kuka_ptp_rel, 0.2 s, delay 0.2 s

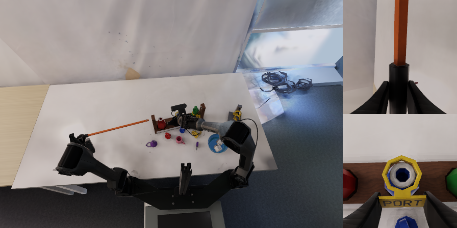R joints 50 107 -65 -40 32 69, 340 -21 98, 54 10 -83, 20 -98 1, 47. L joints 75 103 -34 86 -60 56, 250 536 119, 90 8 -43, -43 -10 -90, 20. Camera -183 39 1031, 52 -1 -86, -6 -100 -3

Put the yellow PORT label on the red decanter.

R: PTP_REL {A1 -0.05, A2 0.02, A3 0.12, A4 -0.09, A5 -0.14, A6 0.06}
R: GRIP(42.5)
L: GRIP(0.0)
